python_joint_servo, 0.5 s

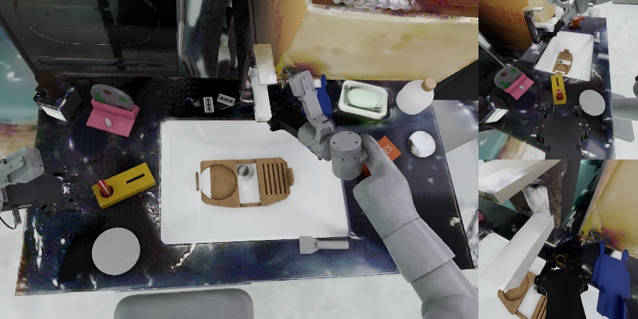R joints 37 50 -51 -81 56 24 8, 597 -225 171, 71 40 -57, 49 -87 1, 22. L joints -100 82 123 -108 -59 6 -41, 382 199 262, 27 -74 -62, -94 -34 -1, 31. Camera 161 -5 1012, 34 -14 -93, -7 -99 13
right.servo_j([0.647, 0.869, -0.895, -1.416, 0.978, 0.426, 0.131])
right.gripper.move(0.022)
left.servo_j([-1.753, 1.423, 2.143, -1.877, -1.025, 0.106, -0.713])
left.gripper.move(0.031)

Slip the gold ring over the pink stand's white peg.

right.servo_j([0.535, 1.009, -0.838, -1.692, 1.072, 0.425, 0.009])
right.gripper.move(0.000)
left.gripper.move(0.032)
